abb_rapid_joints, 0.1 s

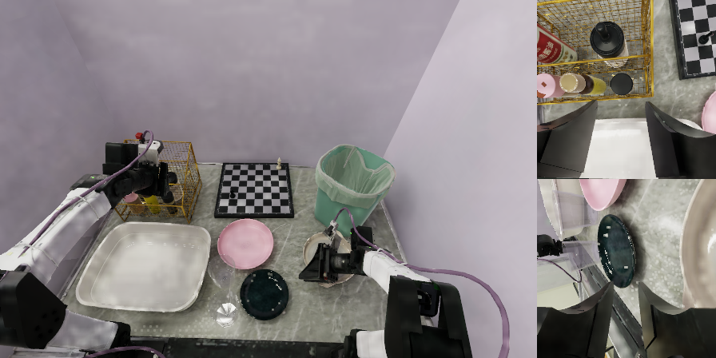R joints -7 80 33 -27 -58 0, 210 -186 73, 24 82 -52, 16 -57 -81, 29. L joints -3 84 76 -31 -2 5, 414 292 233, 79 -2 -61, -9 -99 -9, 57. Camera -99 -64 803, 70 0 -71, 3 -100 2
T_ROB_R: MoveAbsJ [-7.1,80.1,32.7,-27.3,-57.6,0.5], vmax, fine, tool0;
T_ROB_R: g_MoveTo 29.2;
T_ROB_L: MoveAbsJ [-3.5,84.0,76.3,-30.6,-2.0,5.2], vmax, fine, tool0;
T_ROB_L: g_MoveTo 56.6;

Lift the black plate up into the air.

T_ROB_R: MoveAbsJ [-5.1,81.3,29.9,-22.0,-60.3,5.0], vmax, fine, tool0;
T_ROB_R: g_MoveTo 27.9;
T_ROB_L: g_MoveTo 57.3;
